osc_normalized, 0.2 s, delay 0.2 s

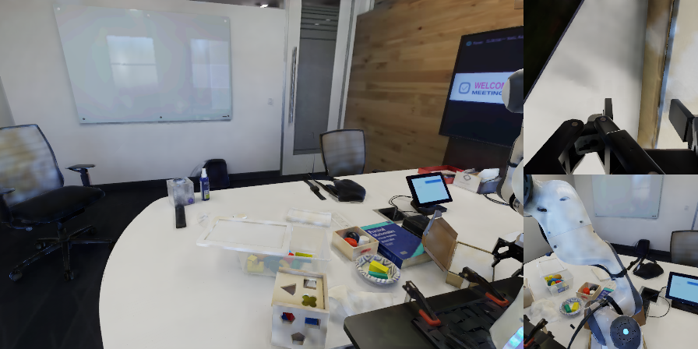R 282 -440 53, 23 13 -96, 82 50 27, 55. Camera -164 604 670, 90 -28 -35, -29 -96 2

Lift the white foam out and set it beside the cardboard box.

[0.001, 0.002, -0.023, 0.000, 0.000, 0.000, -0.25]
